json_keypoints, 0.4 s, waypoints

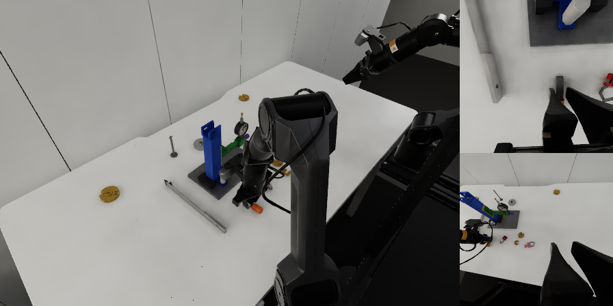R 229 -256 281, 64 14 -76, 11 -99 -9, 27. L 265 125 22, 9 -1 -100, 0 -100 1, 25. Camera -30 517 686, 50 -52 -69, -72 -69 0
{"right": {"points": [152.2, -273.0, 372.1, 226.3, -232.4, 283.7, 231.6, -279.3, 279.2]}, "left": {"points": [254.5, 125.8, 141.8, 265.4, 102.2, 22.5, 265.5, 147.7, 22.2]}}

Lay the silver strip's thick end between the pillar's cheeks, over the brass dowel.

{"right": {"points": [151.5, -273.5, 372.5, 225.4, -232.5, 284.0, 230.9, -280.0, 279.6]}, "left": {"points": [255.9, 181.9, 181.9, 266.6, 158.5, 62.4, 266.7, 204.6, 62.3]}}
